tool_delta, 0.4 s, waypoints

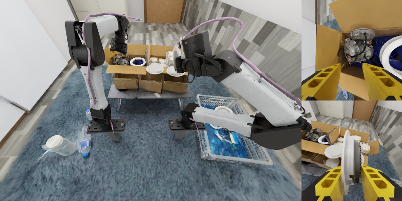R 154 274 457, -5 42 91, 98 -16 13, 30. L -220 361 698, -32 84 44, 94 34 4, 47. Camera 799, 1 79 61, 100 -2 0

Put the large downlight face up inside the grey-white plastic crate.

R481598492507492552470 L516502520550497489499
